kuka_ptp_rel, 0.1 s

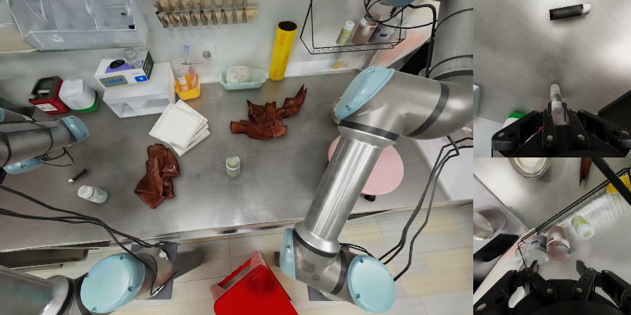R joints 69 -39 29 -112 -95 6, 920 -539 332, 46 -28 -84, 48 87 -2, 87. L joints 120 -66 113 -166 -85 -8, 489 767 86, 37 32 -87, -64 77 0, 25. Camera 77 10 746, 43 1 -90, 1 -100 0

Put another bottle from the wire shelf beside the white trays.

R: GRIP(87.6)
L: PTP_REL {A1 0.00, A2 -0.62, A3 -0.29, A4 0.92, A5 0.00, A6 0.00}
L: GRIP(0.0)
